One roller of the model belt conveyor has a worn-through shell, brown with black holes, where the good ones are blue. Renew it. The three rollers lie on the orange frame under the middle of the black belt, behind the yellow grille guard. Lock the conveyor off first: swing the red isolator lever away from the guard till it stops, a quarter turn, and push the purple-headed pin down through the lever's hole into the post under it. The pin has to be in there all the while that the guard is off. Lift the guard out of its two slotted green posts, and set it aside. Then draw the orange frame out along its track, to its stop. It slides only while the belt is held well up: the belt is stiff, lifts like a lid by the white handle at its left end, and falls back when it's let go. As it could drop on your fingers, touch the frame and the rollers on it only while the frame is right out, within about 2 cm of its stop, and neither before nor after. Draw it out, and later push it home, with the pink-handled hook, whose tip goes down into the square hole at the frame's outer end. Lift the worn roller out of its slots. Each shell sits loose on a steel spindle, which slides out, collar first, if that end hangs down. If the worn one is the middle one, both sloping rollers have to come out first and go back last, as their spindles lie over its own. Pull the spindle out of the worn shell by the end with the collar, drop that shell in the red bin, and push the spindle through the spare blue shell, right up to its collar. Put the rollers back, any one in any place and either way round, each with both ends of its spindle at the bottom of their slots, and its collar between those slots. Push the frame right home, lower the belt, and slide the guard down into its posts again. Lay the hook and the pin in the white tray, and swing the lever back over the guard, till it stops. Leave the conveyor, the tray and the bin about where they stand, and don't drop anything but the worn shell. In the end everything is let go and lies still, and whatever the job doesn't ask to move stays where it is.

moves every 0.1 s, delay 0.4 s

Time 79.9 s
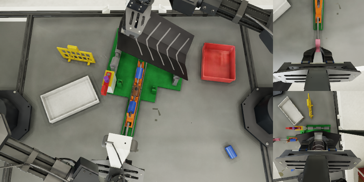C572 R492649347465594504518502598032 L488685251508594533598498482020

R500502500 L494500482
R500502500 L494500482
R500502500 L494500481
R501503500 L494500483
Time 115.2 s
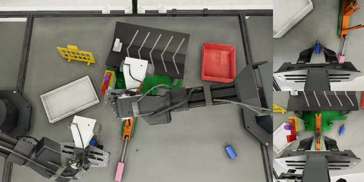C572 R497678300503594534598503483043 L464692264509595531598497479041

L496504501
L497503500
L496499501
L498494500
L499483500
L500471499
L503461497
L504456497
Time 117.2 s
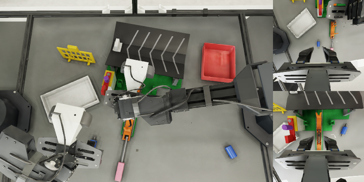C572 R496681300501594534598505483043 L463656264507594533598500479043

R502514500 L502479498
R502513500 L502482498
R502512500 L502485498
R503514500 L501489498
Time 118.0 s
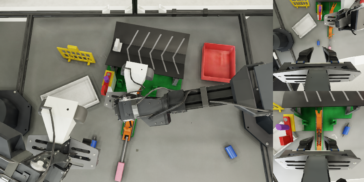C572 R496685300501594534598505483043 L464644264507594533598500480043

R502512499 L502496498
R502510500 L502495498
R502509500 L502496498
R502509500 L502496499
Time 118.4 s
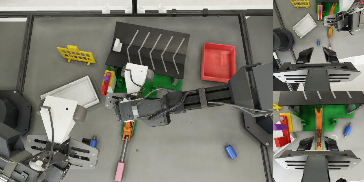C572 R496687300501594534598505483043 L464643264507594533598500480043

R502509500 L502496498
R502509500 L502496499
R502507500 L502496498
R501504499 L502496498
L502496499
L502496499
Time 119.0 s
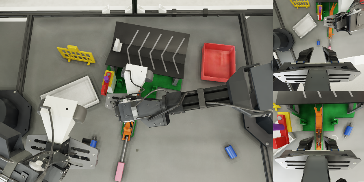C572 R496689300501594534598505483043 L464643264507594533598500480043

L501496498
L502496498
L502496498
L502496498
L501496498
L502496499
L501497499
L501497499
L501497499
L501497499
L501497499
L501497499
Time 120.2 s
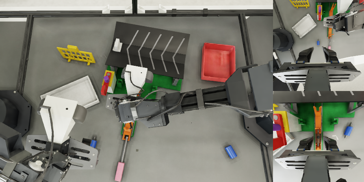C572 R497690300503594534598504483043 L464643264507594532598499480043

L501497499
L501498499
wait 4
R500500500500501500460
R499499500500500500460
R500501500500500499471
R499500500500500500480
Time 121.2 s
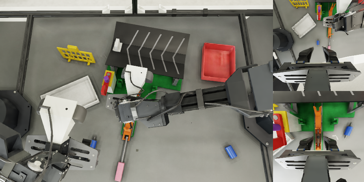C572 R497690300503594534598504483043 L464642264508594532598499479043

R499500500500500500480
R499500500500500500480
R499498500
R499497500
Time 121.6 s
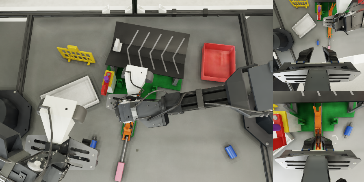C572 R497690300503594534598503482020 L464642264508594532598499479043

R499491500
R499485500
R498477500
R499471500
R499460500
R497452500
R495462500
R496476500
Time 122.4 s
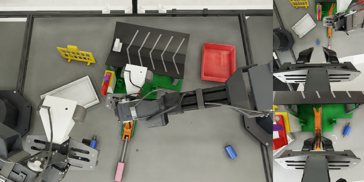C572 R497688301505594535598502482020 L464642264508594532598499479043

R497486500
R496488500
R496488500
R496488500
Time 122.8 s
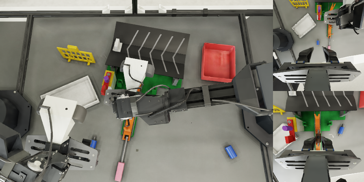C572 R497678300506594535598501481020 L464642264508594532598499479043

R496488500
R496488500
R496488500
R496488500
R496488500
R496488500
R497491500
R498494500
R499496501
R499496501
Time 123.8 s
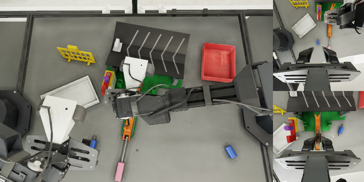C572 R497677300505594534598502482020 L464642264508594532598499479043

R499496501
R499497500
R499497501
R499497501
R499497500
R499497500
R499497501
R499498501
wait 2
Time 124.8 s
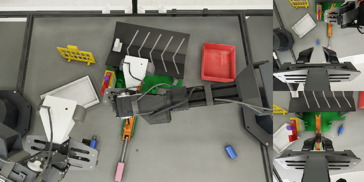C572 R497676300504594534598503482020 L464642264508594532598499479043

hold
R502498504498499500490 L503500504502500500500
R504496507495499500490 L507500507505499500500
R510492518490498501490 L515503516511498499500
R516491526486497501490 L522505523517498499500
R520488532483498501490 L526506528520497499500
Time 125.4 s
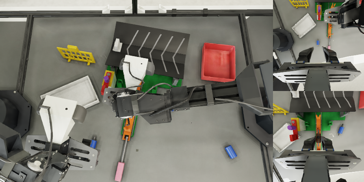C572 R496675300503594534598503483020 L464642264508594532598499479043

R521488534481498500490 L528505530521496498500
R515494521486498500490 L520504522515497499500
R515494520486498500490 L520504523515497499500
R517492519483496500490 L523504525518497498500
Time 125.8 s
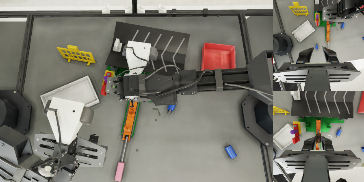C572 R499671306500598522599503487020 L469643268509589545598500480043

R515495516487498499490 L518503521514497499500
R516493523486499500490 L519503522515497499500
R515489522484497501490 L523503525518497498500
R511490517487498501490 L517503521514498499500
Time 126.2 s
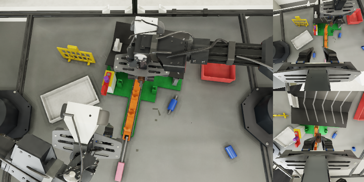C572 R504666316497600504600503491020 L477644276510578562598502483043

R512489522487499501490 L518502522515498499500
R513487522483497502490 L522502525518497498500
R509492516487497501490 L518502520514497498500
R511495522486498500490 L519501523515497498500
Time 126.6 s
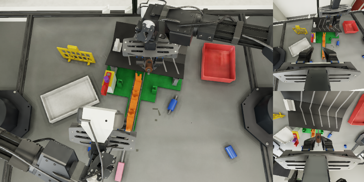C572 R510663324498599486600502495020 L484646283509565575599503485043

R512494523482496500490 L523501525518498498500
R509497517485497499490 L517501521514498499500
R505503511492500499490 L518501523515497498500
R499507500496500499490 L523501525518497498500
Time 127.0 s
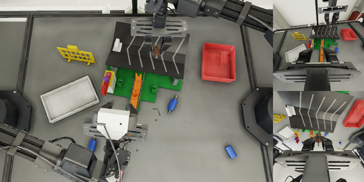C572 R514657332495596472600504497020 L491647289509551586599503488043

R496508494497499499490 L527502530521497498500
R496508495 L528501532522496497500
R496508495 L528500533523496497500
R497508495 L527501532523496497500
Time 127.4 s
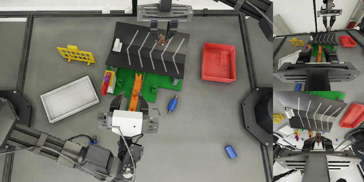C572 R518654338496592461600504499020 L498648296508534594599504491043

R497509495 L525499530522497497500
R497509495 L522499526518497497500
R497508496 L518498521515498497500
R497508495 L510497512509499498500
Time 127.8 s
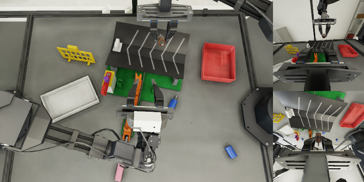C572 R518654338495592460600505499020 L508650306505508600600503495043

R497509495 L505495511506499499500
R497509495 L503494512503499499500
R497508496 L502494514503499500500
R497508495 L501495515
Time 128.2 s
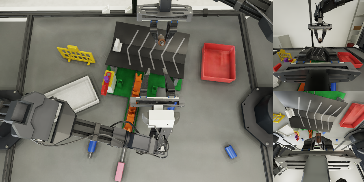C572 R518654338495592460600505499020 L516651314502487599600501498043

R497509495 L501495513
R497509495 L501495511502499499500
R497509495 L501496510
R497508495 L501496511
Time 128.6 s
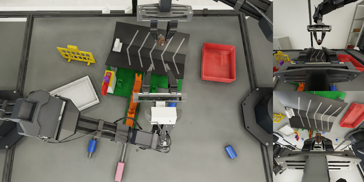C572 R518654338495592460600505499020 L517651317502483599600500498043

R497508495 L501496509
R497507496 L500496506
R497506496 L500496504
R497505496 L499496503
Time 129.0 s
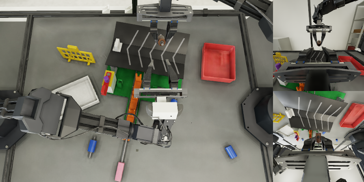C572 R518654338495592460600504499020 L518650320501481598600500499043

R498505496 L499497502
R498505496 L499497503
R497505496 L499497503
R498505496 L499497503
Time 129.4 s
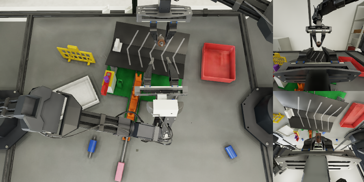C572 R518655338496591459600504499020 L518650322501481598600500499043

R498505496 L499497503
R498505496 L499497502
R498505496 L499497502
R498505496 L499497502
R498504497 L499497501
R499503498 L499497501
R499502499 L499497501
L499497501
L499497501
L499497501
L500498500
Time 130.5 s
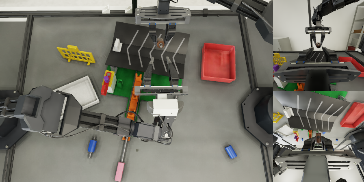C572 R517656337497591458600503499020 L518650322501481598600500499043

L500498500
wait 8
L500498502500500500477
L500497503500500500477
L500495506500500500487
L501494508
L501494510
L501494511
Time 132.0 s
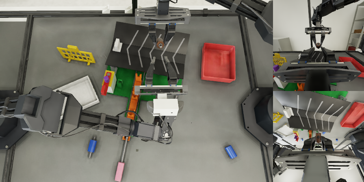C572 R517656337497591458600503500020 L518650322501481598600500499028

L501495511
L501496511
L501497510
L501496510
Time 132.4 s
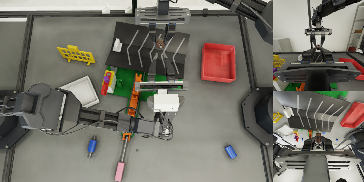C572 R517656337497591458600503500020 L518648325501481598600500499021

L501497510
L500497510
L500498506
L500500502
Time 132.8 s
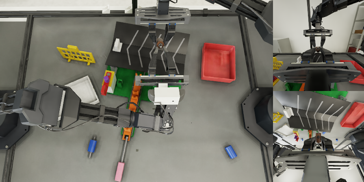C572 R517656337497591458600504500020 L518647329501481598600500499021

hold
hold
hold
hold
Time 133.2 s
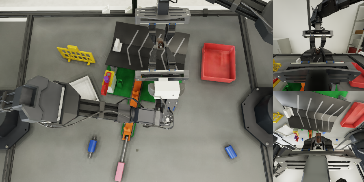C572 R517656337497591458600504500020 L519646332500481598600500500021

L500500499500501500479
L500501500499500500479
L501500500500500499492
hold
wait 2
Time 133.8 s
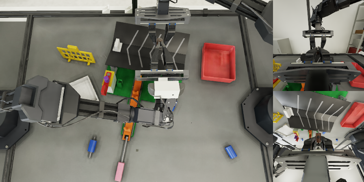C572 R517656337497591458600504500020 L518646332501481598600500499006

L501499498
L500499498
L500497496
L501495493
L501490489
L501486485
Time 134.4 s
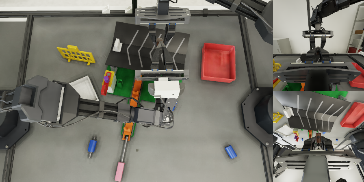C572 R517656337497591458600504500020 L518645332501481598600500499005

L500483482
L501482481
L501482481
L500482482
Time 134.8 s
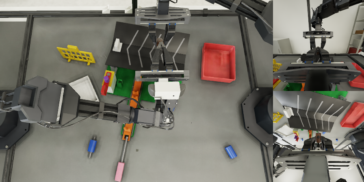C572 R517656337497591458600504500020 L518644331500480598600500500005

L500481481
L501481481
L501487487
L500492493
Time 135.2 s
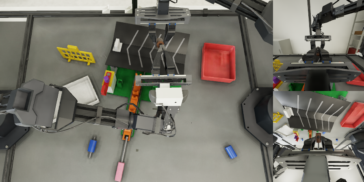C572 R517656337497591458600503500020 L518639325500480598600500500005

L500496497
L500497498
L500497499
L500497498
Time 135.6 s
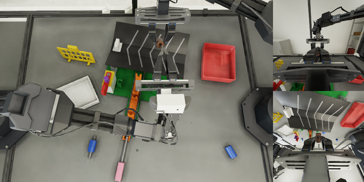C572 R517656337497591458600503500020 L519634320501480598600500499005

L500497498
L500497498
L500497498
L500497498
L500498498
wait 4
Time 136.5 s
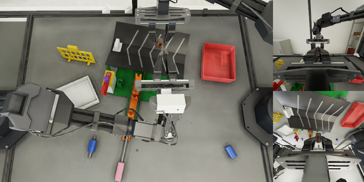C572 R517656337497591458600503500020 L519634320500481598600500500005

hold
hold
R500504503
R500507506
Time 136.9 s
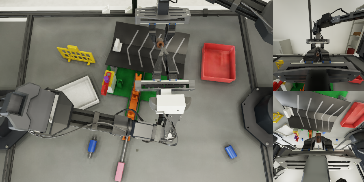C572 R517656337497591458600503500020 L519633320500481598600500499005

R511513514501500500490
R522518521502501500490
R522515519
R529508513503502501490
R535503507504501501490
R541504505505501501490
R532503505504502501490
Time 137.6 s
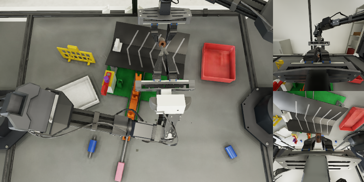C572 R520661341497591459600503500020 L519633320500481598600500499005

R533504503503501500490
R537506500503501500490
R542509499503501500490
R532507500
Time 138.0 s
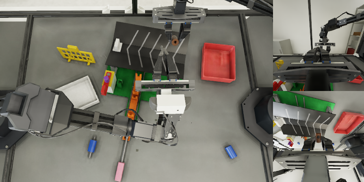C572 R531663344496593463600504499020 L519633320500481598600500499005

R532508498503500500490
R536510494503500499490
R541511492504500499490
R532510495
